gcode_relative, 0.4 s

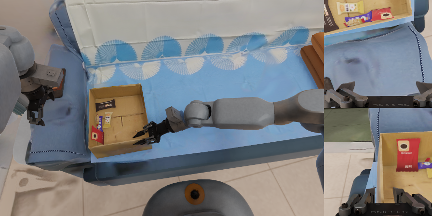R 422 244 99, -9 86 -50, 100 6 -6, 29. L 497 521 285, 3 24 -97, -99 14 0, 101. Camera 156 161 843, 48 -6 -87, -13 -99 0

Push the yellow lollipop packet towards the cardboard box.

T1 G91 G1 X3.5 Y-34.0 Z67.5 A0.3 B-0.3 C0.0 S82.1
T2 G91 G1 X0.0 Y0.0 Z0.0 A0.0 B0.0 C0.0 S101.8
